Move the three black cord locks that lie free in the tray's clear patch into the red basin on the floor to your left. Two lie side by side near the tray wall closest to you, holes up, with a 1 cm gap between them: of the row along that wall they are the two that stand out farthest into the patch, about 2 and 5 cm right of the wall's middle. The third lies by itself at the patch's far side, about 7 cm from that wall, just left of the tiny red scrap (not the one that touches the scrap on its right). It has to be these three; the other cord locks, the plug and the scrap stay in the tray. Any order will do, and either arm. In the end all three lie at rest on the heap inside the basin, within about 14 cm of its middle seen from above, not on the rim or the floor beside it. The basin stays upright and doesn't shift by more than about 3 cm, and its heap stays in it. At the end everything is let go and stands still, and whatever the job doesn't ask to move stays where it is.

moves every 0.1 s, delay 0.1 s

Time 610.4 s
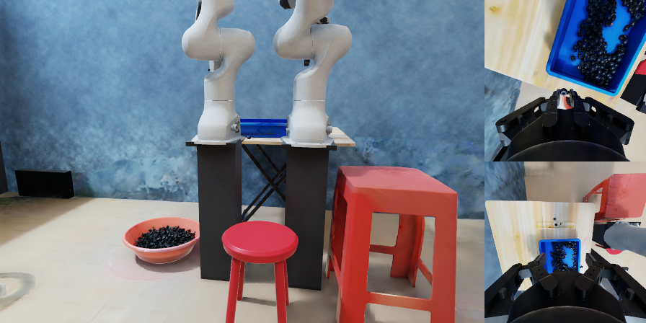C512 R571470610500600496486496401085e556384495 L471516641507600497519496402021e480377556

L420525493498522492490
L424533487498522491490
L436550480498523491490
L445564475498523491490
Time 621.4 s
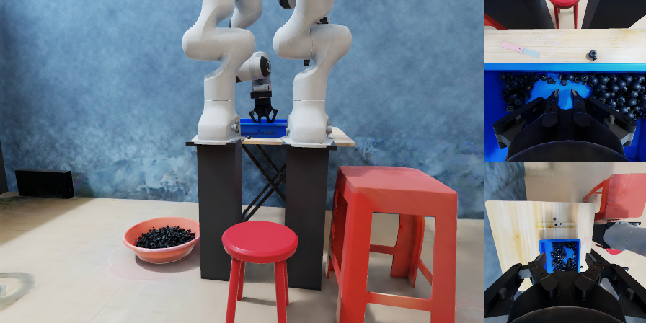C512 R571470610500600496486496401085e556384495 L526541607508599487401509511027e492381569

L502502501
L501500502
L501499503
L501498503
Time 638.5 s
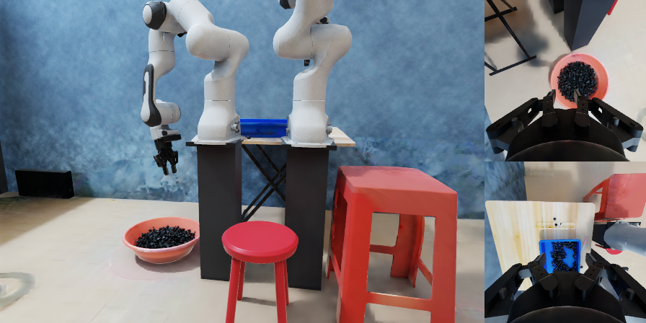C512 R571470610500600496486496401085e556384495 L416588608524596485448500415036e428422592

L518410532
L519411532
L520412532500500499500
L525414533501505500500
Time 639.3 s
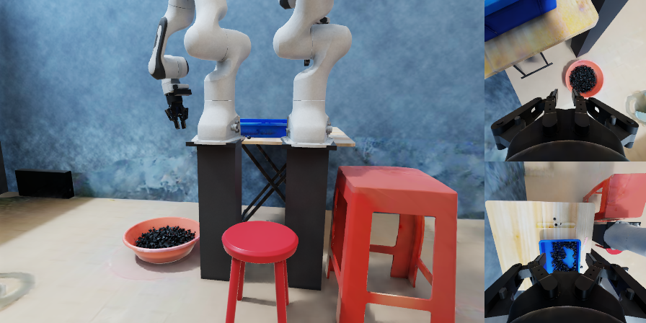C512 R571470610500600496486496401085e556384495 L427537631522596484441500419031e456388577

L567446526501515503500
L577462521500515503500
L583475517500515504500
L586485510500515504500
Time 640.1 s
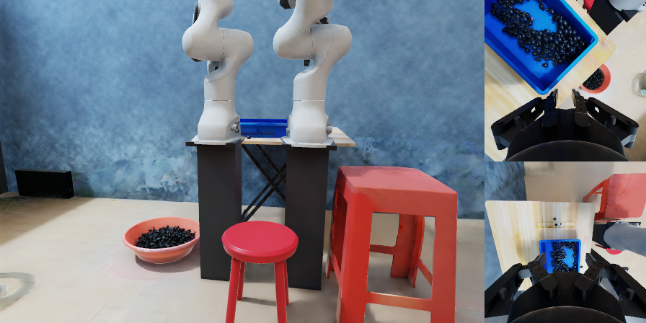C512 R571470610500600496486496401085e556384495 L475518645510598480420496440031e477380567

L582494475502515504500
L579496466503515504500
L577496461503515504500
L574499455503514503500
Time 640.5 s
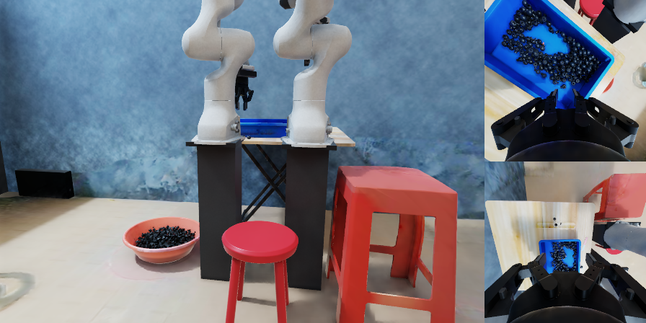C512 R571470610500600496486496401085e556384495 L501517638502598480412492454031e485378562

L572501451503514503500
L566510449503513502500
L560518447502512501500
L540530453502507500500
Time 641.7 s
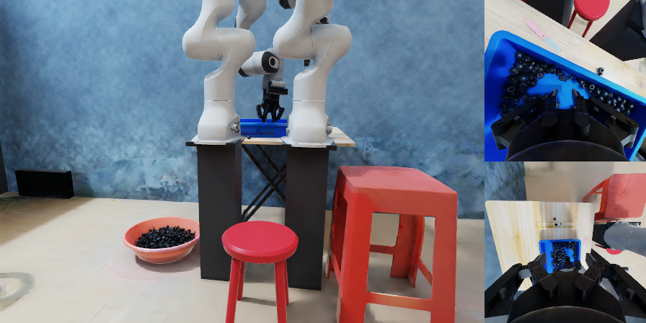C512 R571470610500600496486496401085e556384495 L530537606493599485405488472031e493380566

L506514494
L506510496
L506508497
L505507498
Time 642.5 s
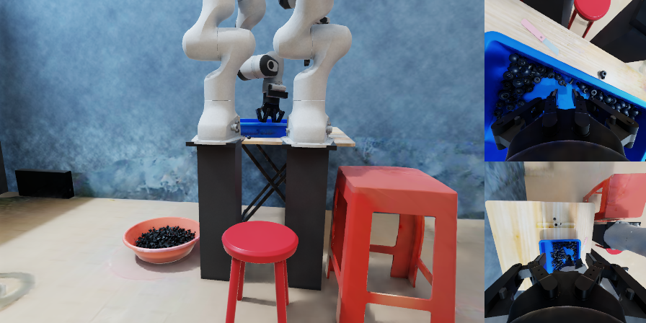C512 R571470610500600496486496401085e556384495 L530540604493599484405488472031e493382570

L505505499
L504504500
L503503501
L503501502
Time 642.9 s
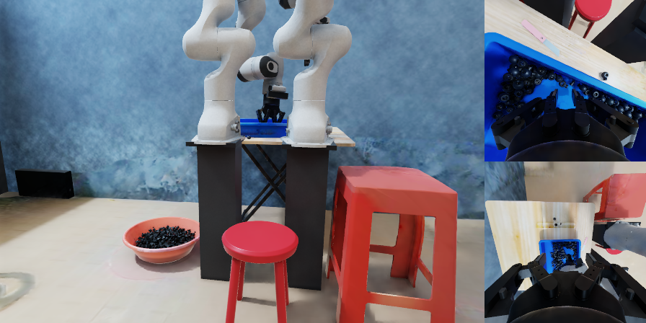C512 R571470610500600496486496401085e556384495 L530541604494598484405489472031e493382571

L502499503
L502498503
L501498502
hold
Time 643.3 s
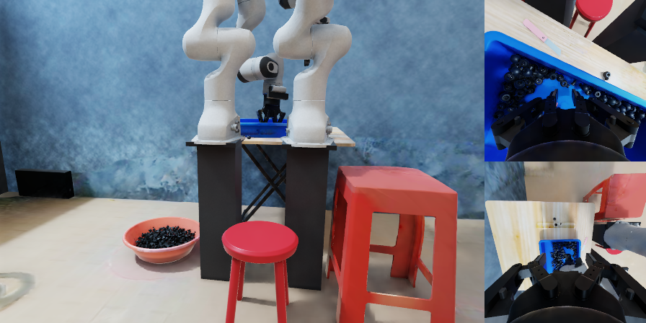C512 R571470610500600496486496401085e556384495 L531541604494598484405490472031e493383572

hold
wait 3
L500499497
L500499495
L501500492
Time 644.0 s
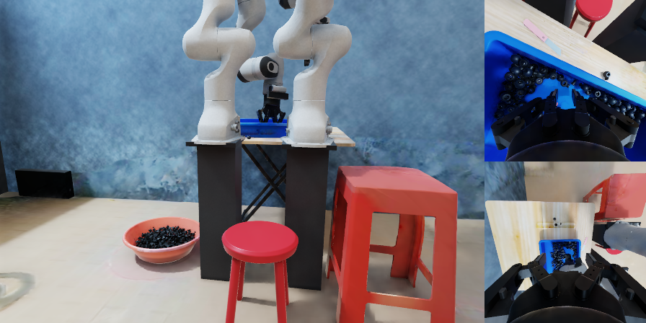C512 R571470610500600496486496401085e556384495 L531541604494598483405490472031e493383572

L502500490
L502501489
L501502488
L500503489
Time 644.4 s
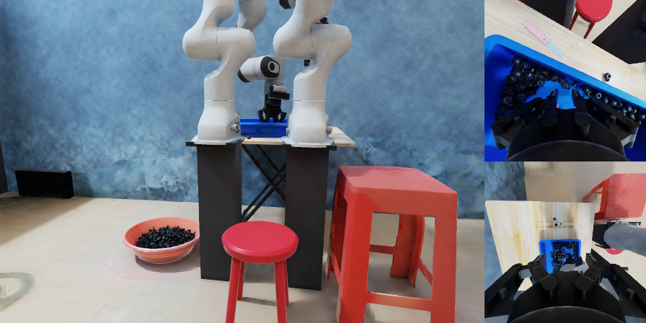C512 R571470610500600496486496401085e556384495 L532541603494598483405489472031e494383572

L499504490
L499503492
L499503494
L499502495
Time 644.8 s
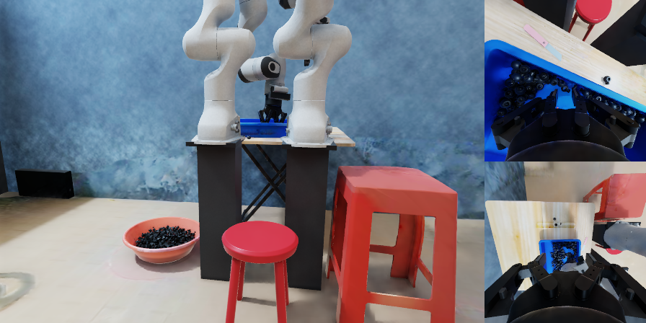C512 R571470610500600496486496401085e556384495 L532542601493598483405488472031e494383572

L499502496
L499502496
L499502496
L499501497
hold
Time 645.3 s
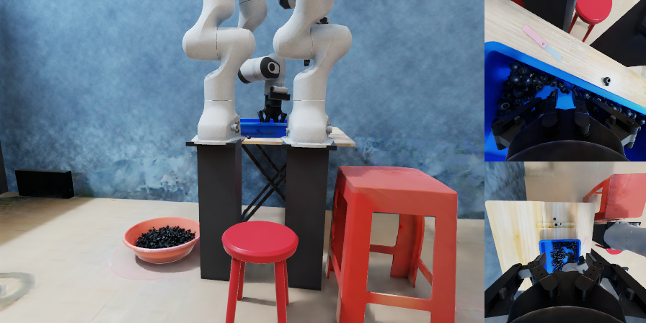C512 R571470610500600496486496401085e556384495 L532542601494598483405489472031e494383572

hold
hold
hold
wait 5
L499500501500500500469
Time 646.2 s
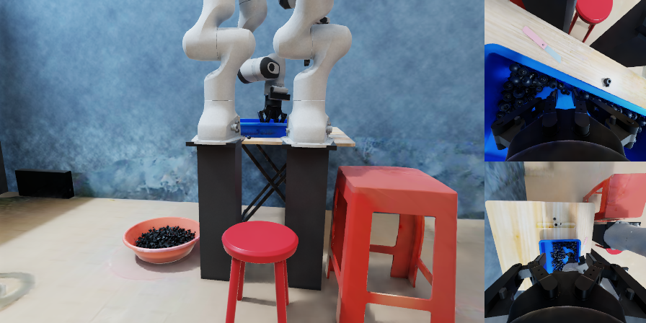C512 R571470610500600496486496401085e556384495 L532542600494598483405490472031e494383572

L500500501500500500469
L500500501500500500471
L499499499499500500480
L499499499499500500479
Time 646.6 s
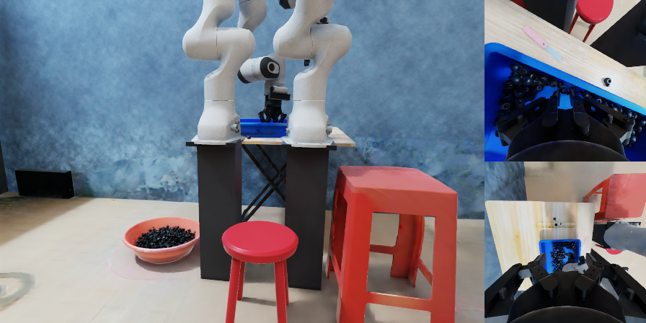C512 R571470610500600496486496401085e556384495 L532542600494599484405490472020e494383572

L499499499499500500479
hold
hold
hold
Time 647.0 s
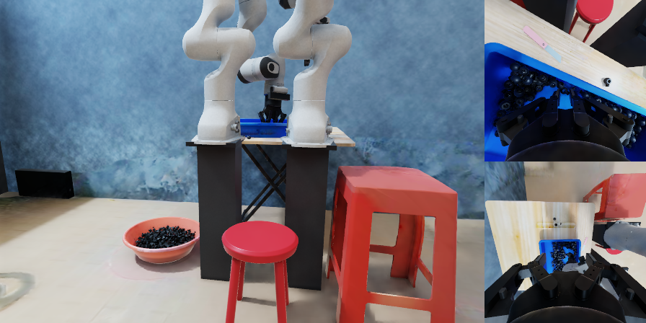C512 R571470610500600496486496401085e556384495 L532542600494598484405490472020e494382572

hold
hold
hold
hold
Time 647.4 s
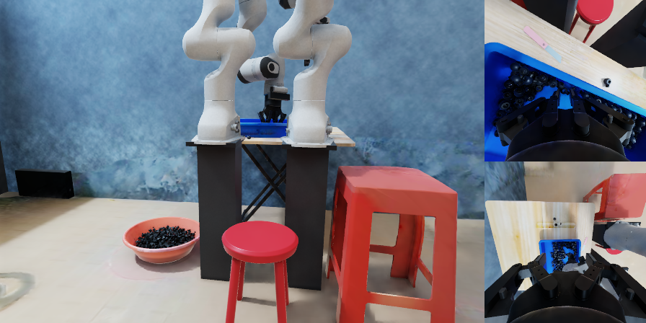C512 R571470610500600496486496401085e556384495 L532542600495598483405490471020e494382572

hold
hold
L499494505
L499489509
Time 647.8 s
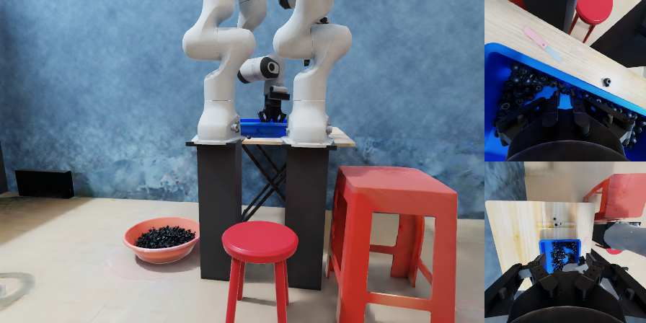C512 R571470610500600496486496401085e556384495 L532542600495598483405490472020e494382571

L498480517
L499473524
L500466529503500501490
L501463530504500501490
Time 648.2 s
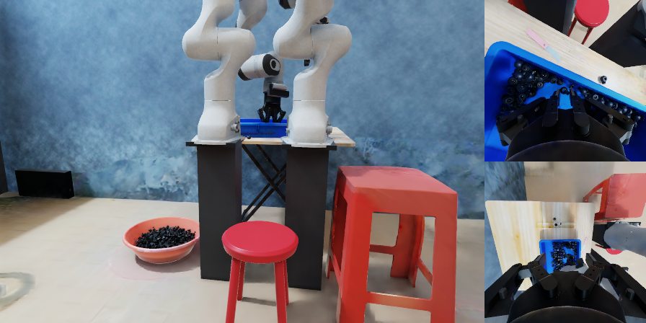C512 R571470610500600496486496401085e556384495 L532538603495598480405489472020e493381568

L503459531504500500490
L504457532503499500490
L493456539502497499490
L483456545502494499490
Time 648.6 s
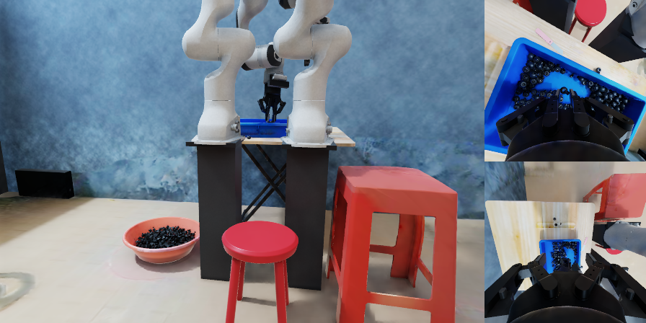C512 R571470610500600496486496401085e556384495 L532528610494598481405489472020e493378558

L461464552502491498490
L444473556501489497490
L430483556501488497490
L424491554500488497490
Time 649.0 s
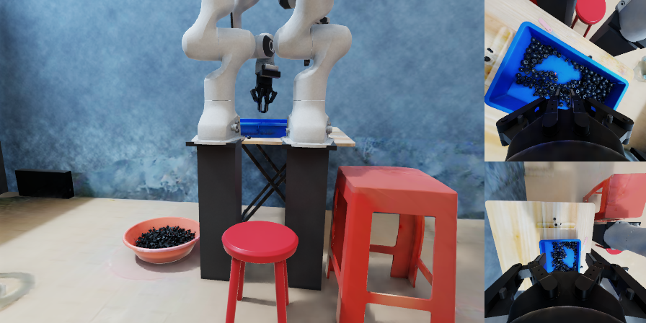C512 R571470610500600496486496401085e556384495 L521517623497598482407491464020e491377553

L421496550500489497490
L420499548499489498490
L417504542499489498490
L415507538498490498490
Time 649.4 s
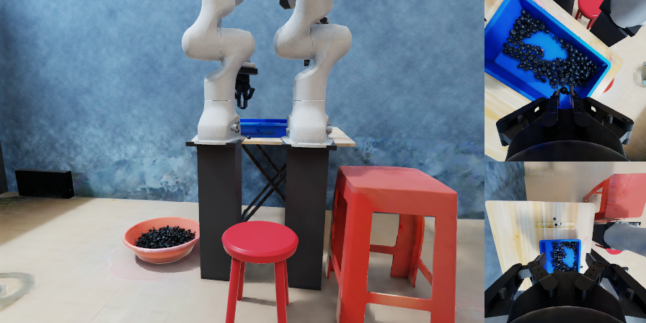C512 R571470610500600496486496401085e556384495 L496514635504598482412495452020e486377556

L412510528498490499490
L409512521498490499490
L408513509498489499490
L407513500498490499490
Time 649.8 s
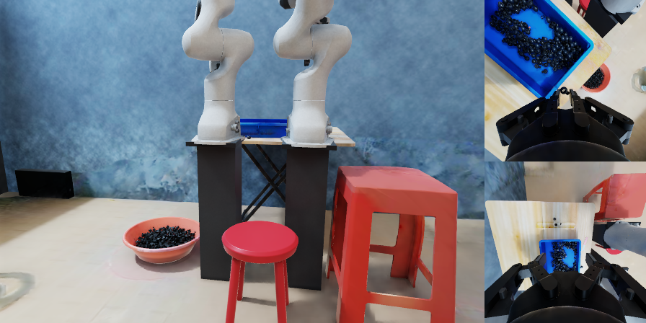C512 R571470610500600496486496401085e556384495 L471515641510598482418498442020e479378561

L407513491498490500490
L407514486498490500490
L410523481498490500490
L413533477497490500490
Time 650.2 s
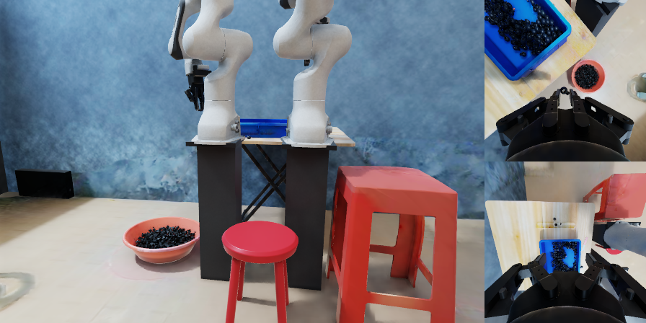C512 R571470610500600496486496401085e556384495 L444517636515597483426500433020e471380564

L423550475497490500490
L430565474497490500490
L443579475498490500490
L453587475498490500490
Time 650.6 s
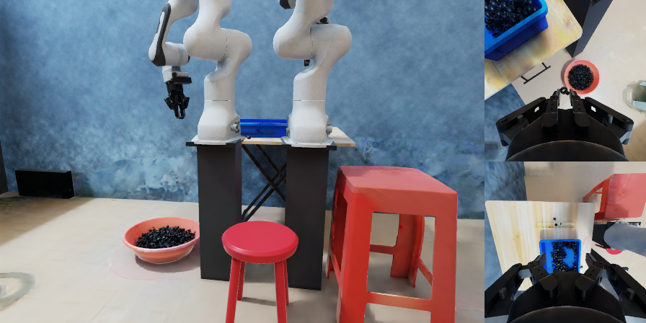C512 R571470610500600496486496401085e556384495 L424528625520597483434501425020e461384570

L464593476498489499490
L470595476498489499490
L474596477498490499490
L476597477499490500490
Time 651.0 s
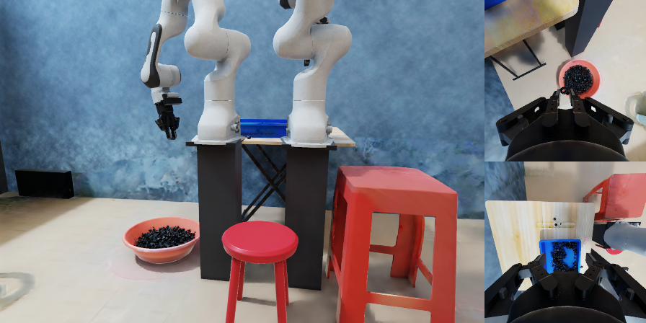C512 R571470610500600496486496401085e556384495 L416553615525595484443501418020e446395581

L477597477499493501490
L479598478500496501490
L480599478
L480599478
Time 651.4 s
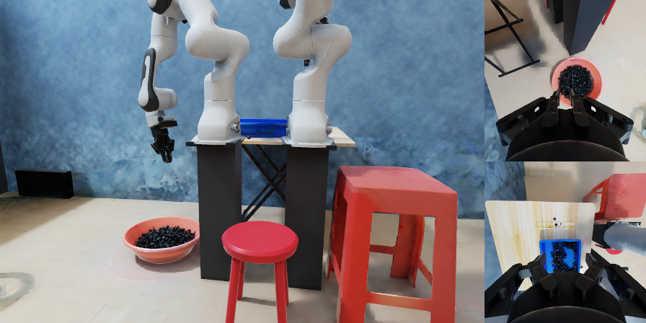C512 R571470610500600496486496401085e556384495 L413579606528595484448501414020e432414589

L480600477
L480601476501500503490
L479601476501500503490
L479602475501501503490
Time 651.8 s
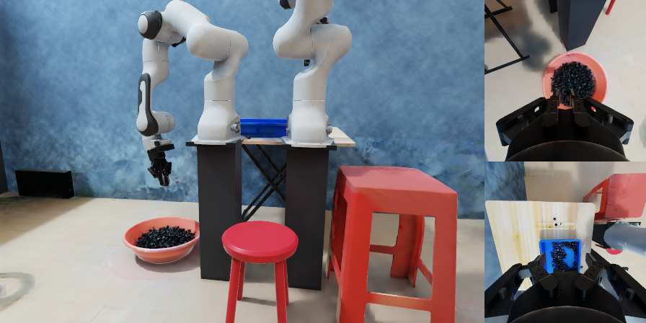C512 R571470610500600496486496401085e556384495 L411604597529595484450501414020e420437591

L480599477501501503490
L479596479501502504490
L480587483501502504490
L481579486501503504490
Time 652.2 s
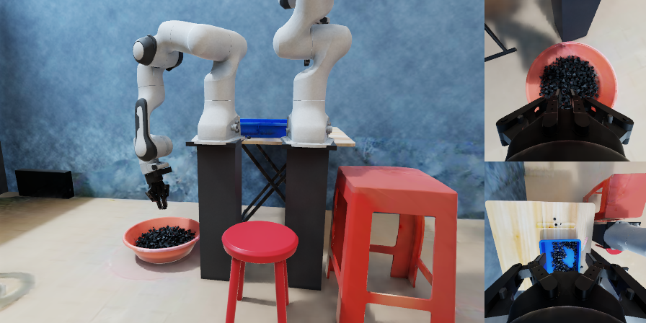C512 R571470610500600496486496401085e556384495 L409632590530594485451502413020e415464588

L482567490501503504490
L483558493501503504490
L485545494500503504490
L486535495500504503490
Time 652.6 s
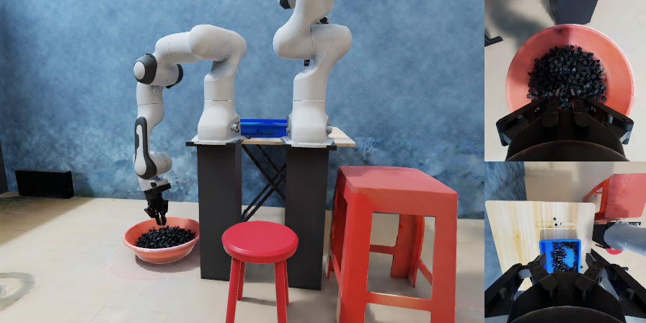C512 R571470610500600496486496401085e556384495 L408647588529595486451502413020e415479585

L487524495499504503490
L488516495499504503490
L488511494499503503490
L490509493499503503490
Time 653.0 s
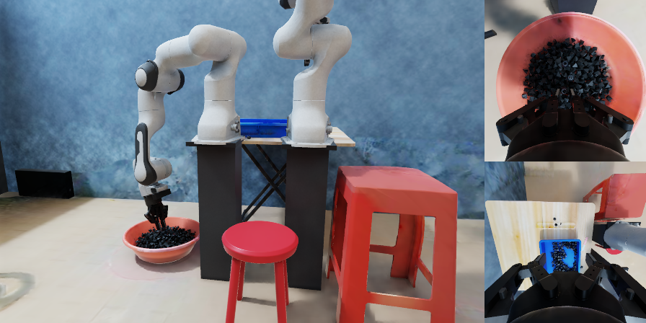C512 R571470610500600496486496401085e556384495 L407652589528595487451502413020e417485584

L491508493499503502490
L491508492499503502490
L492508493499502502490
L495507494
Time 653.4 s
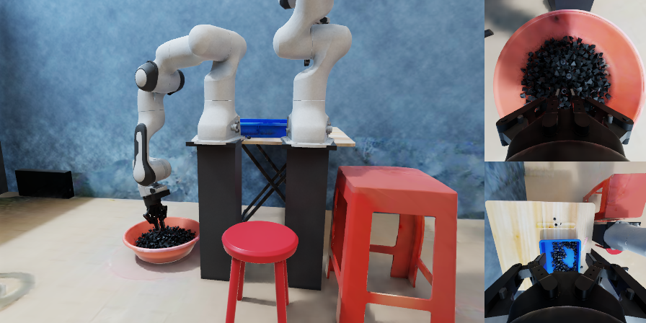C512 R571470610500600496486496401085e556384495 L406653588527595486449502414020e417485583

L497505497
L499502500
hold
L500498502
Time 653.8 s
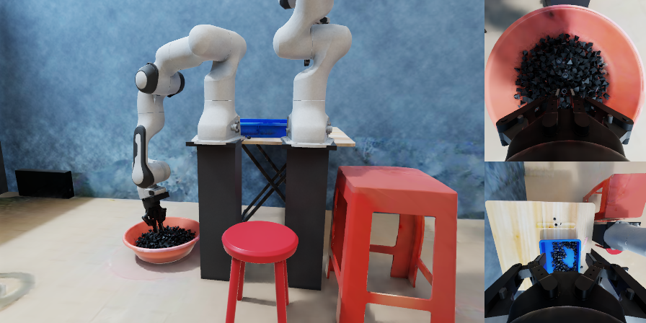C512 R571470610500600496486496401085e556384495 L405655586526595485449501414020e417487583

L500498502
L501498501
L501498501
L501498501
L501498501
L501498501
L501498501
L501498501
L501498501
L501498501
L501498500
L501498500
L501498499
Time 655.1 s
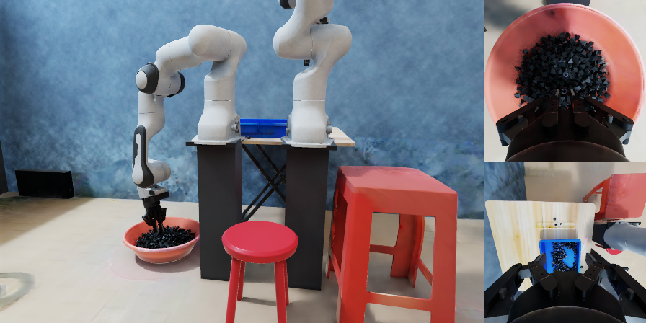C512 R571470610500600496486496401085e556384495 L405655587526595485449501414020e417487583

L501498499
L501497499500500500522
L501497499500500500522
L501492499500500500540
L500487499500500500540
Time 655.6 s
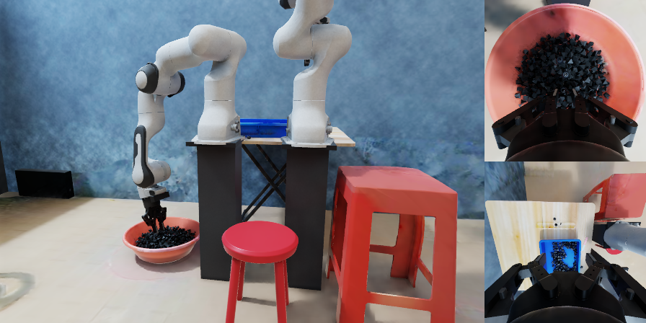C512 R571470610500600496486496401085e556384495 L405654587526596485449501414036e417487583

L500477500500500500540
L500468500499500499530
L501456500499500499517
L501446500
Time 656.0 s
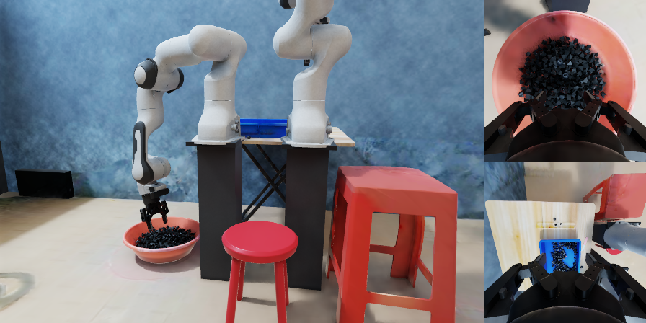C512 R571470610500600496486496401085e556384495 L404649587525596485449500414083e416481584

L502440499
L503438498
L504444498
L505452498
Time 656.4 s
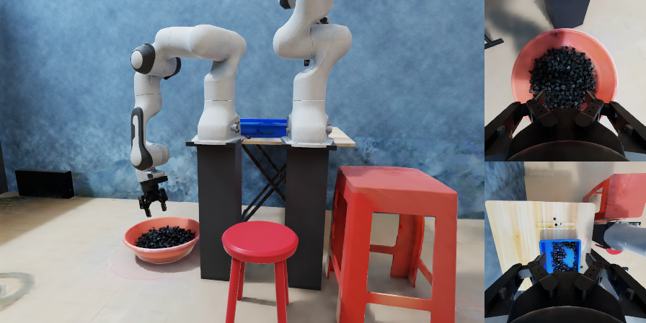C512 R571470610500600496486496401085e556384495 L404633587526596485449500414085e413466586

L504465498
L504476498
L503488499
L501496499
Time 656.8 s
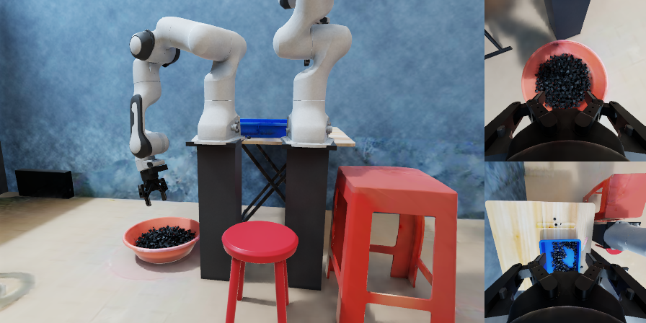C512 R571470610500600496486496401085e556384495 L405622587526595485449500414085e413455586

hold
L499502501
L498502501
L498502502
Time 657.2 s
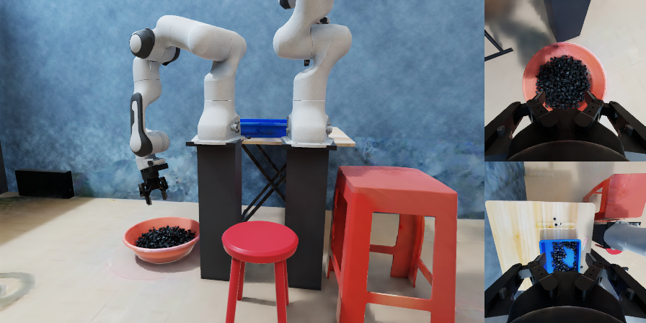C512 R571470610500600496486496401085e556384495 L405621586526595484449500414085e413453586

L498502502
L498502501
L498502501
L499502501
L499502501
L499502501
L499502501
L499502501
L499502501
L499502501
L499502500
L500502500
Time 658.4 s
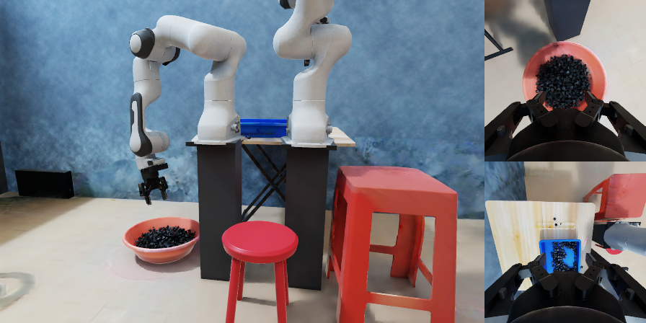C512 R571470610500600496486496401085e556384495 L405621587526595485449500414085e413453586

L500502500
L500502499
L500502499
L500502499
L500502499
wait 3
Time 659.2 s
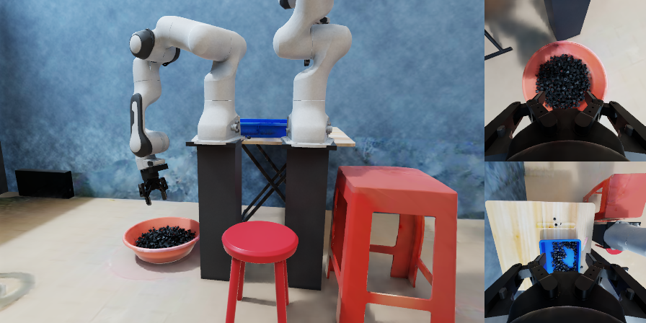C512 R571470610500600496486496401085e556384495 L405622587526595485449500414085e413454586

hold
hold
hold
hold
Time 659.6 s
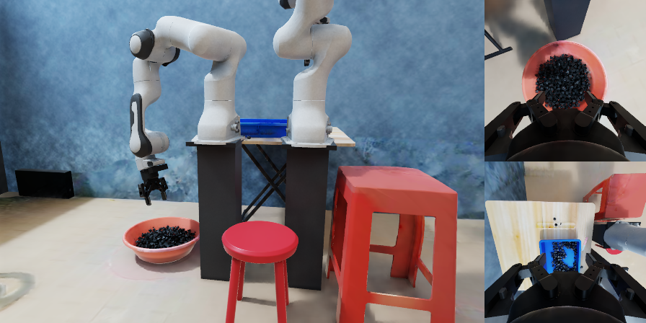C512 R571470610500600496486496401085e556384495 L405622587526595485449500414085e412454586

hold
hold
hold
hold
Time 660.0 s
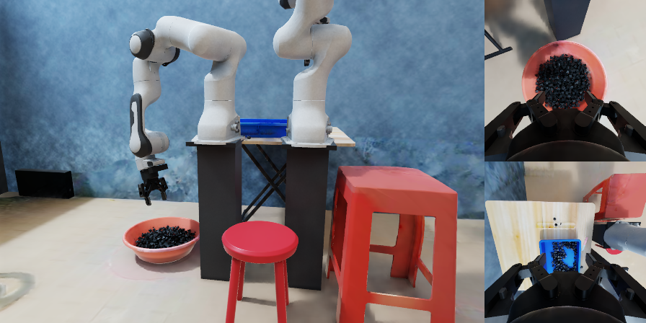C512 R571470610500600496486496401085e556384495 L405622587526595485449500414085e412454586

hold
hold
hold
hold
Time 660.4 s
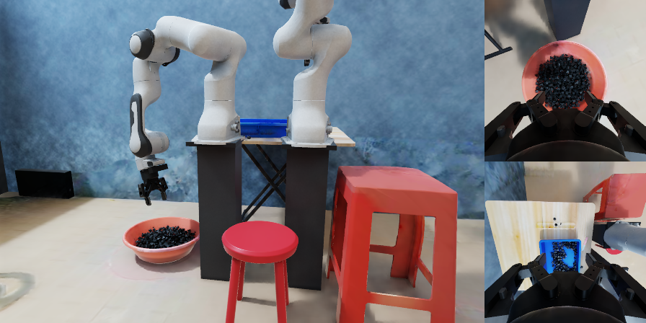C512 R571470610500600496486496401085e556384495 L405622587526595485449500414085e412454586

done
